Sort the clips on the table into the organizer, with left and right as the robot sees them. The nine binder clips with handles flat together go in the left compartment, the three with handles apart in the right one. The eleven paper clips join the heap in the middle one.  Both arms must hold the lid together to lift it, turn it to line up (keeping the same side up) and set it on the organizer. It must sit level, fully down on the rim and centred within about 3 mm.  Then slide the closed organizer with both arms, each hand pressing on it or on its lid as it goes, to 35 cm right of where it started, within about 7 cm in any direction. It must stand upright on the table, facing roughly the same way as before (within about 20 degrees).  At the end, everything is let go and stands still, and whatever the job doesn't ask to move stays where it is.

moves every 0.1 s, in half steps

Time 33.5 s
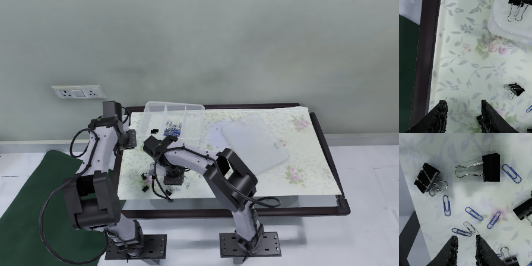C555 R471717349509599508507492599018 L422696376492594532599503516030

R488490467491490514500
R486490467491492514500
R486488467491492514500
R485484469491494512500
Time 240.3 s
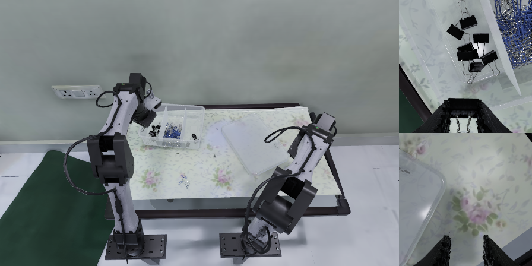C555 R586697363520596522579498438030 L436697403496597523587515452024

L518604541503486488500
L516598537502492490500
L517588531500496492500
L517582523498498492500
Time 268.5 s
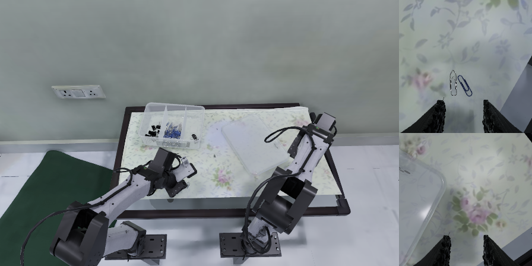C555 R586697363520596522579498438030 L474716346541587529553502416033

L510502502502502494500
L508498504
L504498502
hold
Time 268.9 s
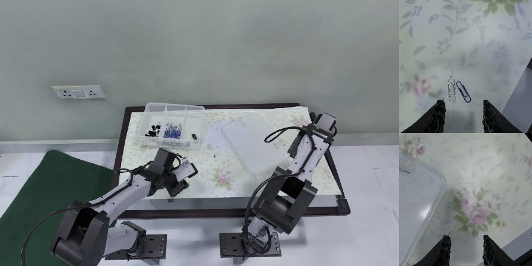C555 R586697363520596522579498438030 L475716346544585529553502415033

hold
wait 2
L508526504500500502495
L518550511500500502495
L519558513500500502494
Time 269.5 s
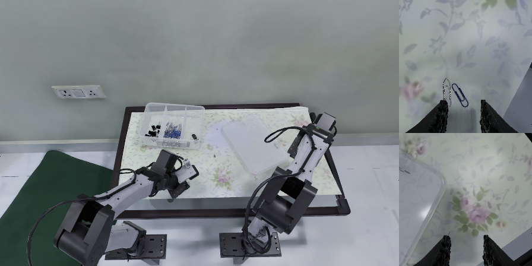C555 R586697363520596522579498438030 L477722346543586526551500414028

L517546519502496500494
L513516527508494498494
L509500524510494498494
L505496518508496498494
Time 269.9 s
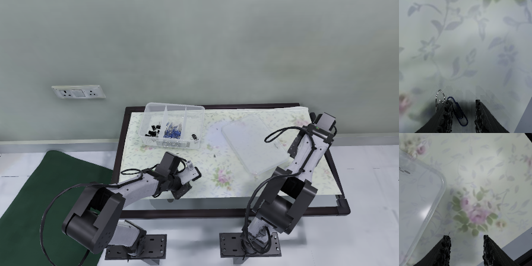C555 R586697363520596522579498438030 L479726347544586527551500414020

L499498512504496500494
L498500508502496502494
L496502506502496502494
L498506506502496502494
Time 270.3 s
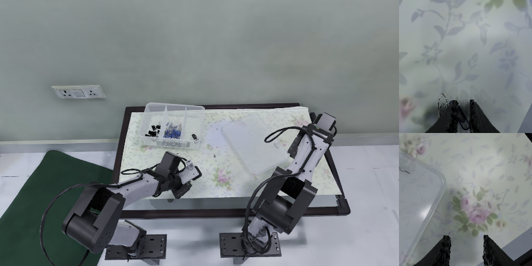C555 R586697363520596522579498438030 L479726348545585528551501414011

L498510506502496504495
L498514504500496504495
L498516502500498502495
L494516496
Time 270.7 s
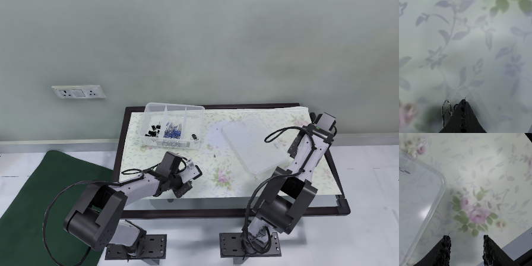C555 R586697363520596522579498438030 L480726349545584530552502415000

L493518488
L489516479496498506500
L485514471494498506500
L480514461494498508500
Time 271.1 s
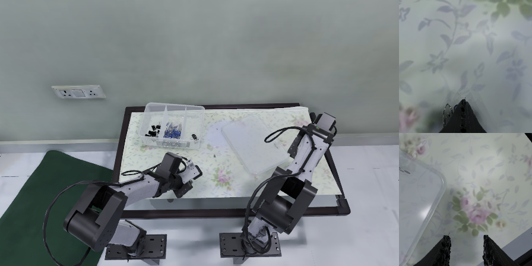C555 R586697363520596522579498438030 L480726349546583532553504415000

L476512453492500508500
L474512451492500508500
L474514451492498510500
L474514451490498510500
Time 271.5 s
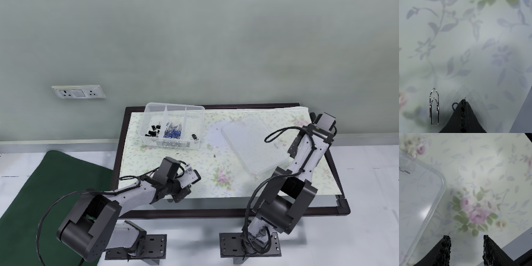C555 R586697363520596522579498438030 L479726346547582532552504415000

L474512453490498510500
L470494461490498510500
L468476464492498510500
L479440477492498508540
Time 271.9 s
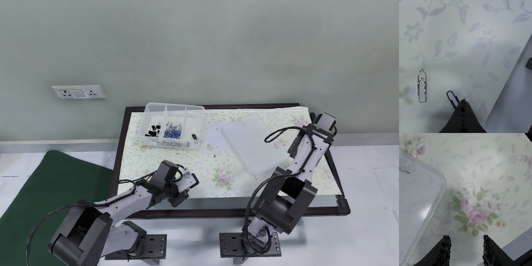C555 R586697363520596522579498438030 L477725341546583531552503415000

L490408490494498506540
L498422500496498506524
L496452498496498506500
L487490483492498508500
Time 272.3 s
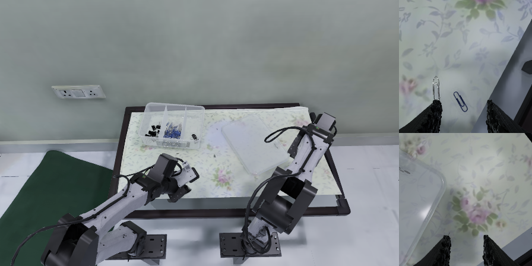C555 R586697363520596522579498438030 L477714341546583531552503415039

L487498483492498508500
L490492494498498506500
L494490498
L496486502
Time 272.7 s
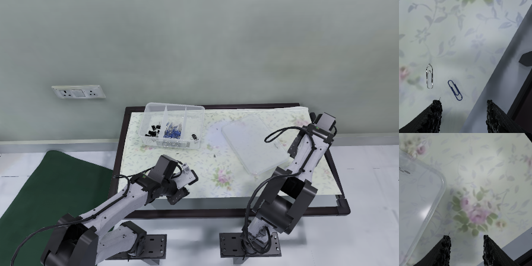C555 R586697363520596522579498438030 L476715339543586528553501415039

L500484506
L502488506
L502494504
hold
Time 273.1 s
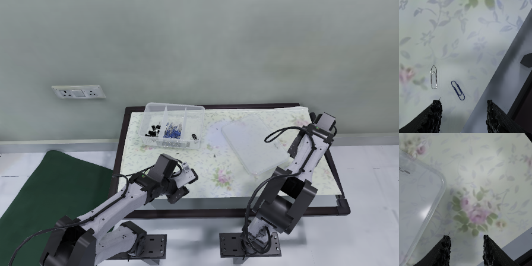C555 R586697363520596522579498438030 L476714340542586529553503415039

hold
L502496500490492504495
L502492502481482511495
L500492502473474517494
L494500498467468520494
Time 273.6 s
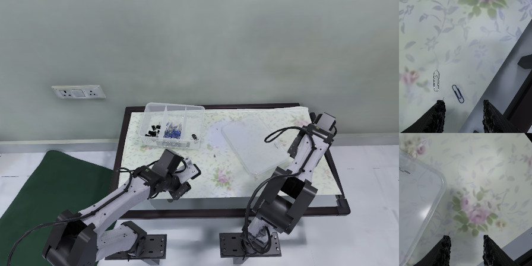C555 R586697363520596522579498438030 L478710341539588528557500418033

L486510493465464524494
L484512493465462528495
L484516493465462528500
L482520495467460530500
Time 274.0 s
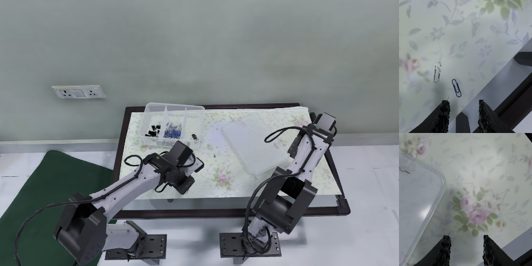C555 R586697363520596522579498438030 L479708342526594520570496428026

L478524493469460531500
L478528489468460533500
L479528487470460535500
L479528487472460535500
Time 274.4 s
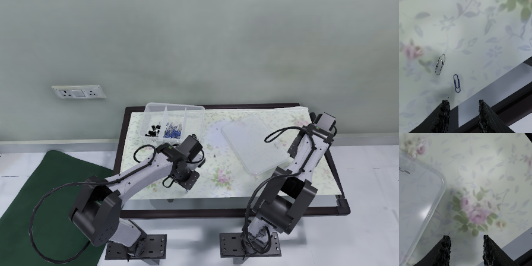C555 R586697363520596522579498438030 L480709344511599510583497445026

L479530485479470529500
L475532483483478521500
L475532483487486517500
L479534485489492514500
